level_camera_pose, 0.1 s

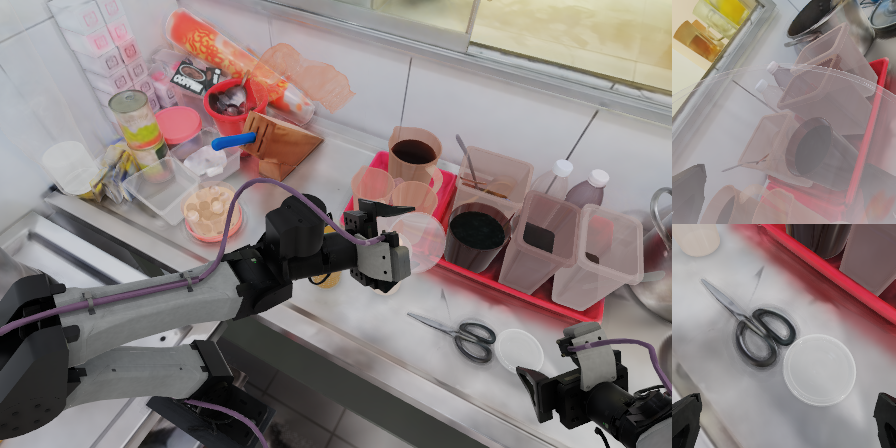R 333 630 208, -24 64 73, 95 0 31, 89. L 109 494 354, 94 13 30, 11 74 -67, 80. Camera 767, 0 79 61, 100 0 0
R583658302476564573595500531089 L527623339594513530511574433080

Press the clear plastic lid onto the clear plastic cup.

R590663299480576562595501530090 L527624336592522532508571430077
